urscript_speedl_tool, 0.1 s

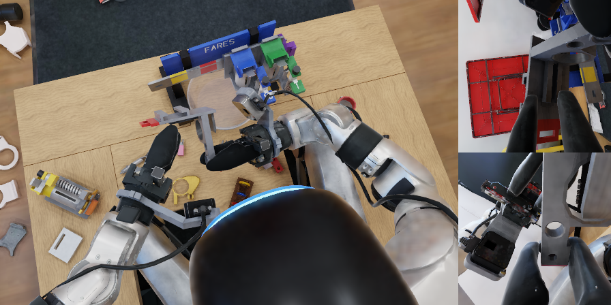R -27 532 105, -90 -18 -40, -35 85 39, 21. L -84 493 137, 35 17 92, -13 98 -13, 18. Camera 942, 0 97 22, 100 0 0

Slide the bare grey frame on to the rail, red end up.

speedl(in_tool([0.003, -0.002, -0.003, 0.00, 0.00, 0.00]), a=5) # right
rq_move(255) # right
speedl(in_tool([0.000, 0.000, 0.000, 0.00, 0.00, 0.00]), a=5) # left
rq_move(197) # left
